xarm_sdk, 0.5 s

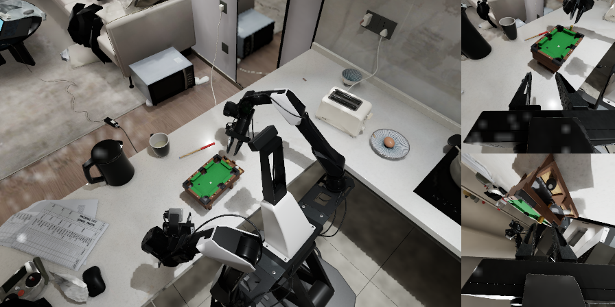R 346 -63 149, -26 78 -57, -66 -57 -49, 27. L 260 278 190, 60 -69 -41, -75 -66 1, 42. Camera -158 469 1154, 41 -42 -81, -72 -69 0
right.set_servo_cartesian([345.9, -63.0, 149.3, -139.5, 41.7, -19.5])
right.set_gripper_position(229)
left.set_servo_cartesian([260.2, 277.9, 189.6, 178.9, -65.8, -47.8])
left.set_gripper_position(357)

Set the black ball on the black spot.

right.set_servo_cartesian([349.0, -69.6, 141.6, -136.1, 26.3, -5.4])
right.set_gripper_position(238)
left.set_gripper_position(351)
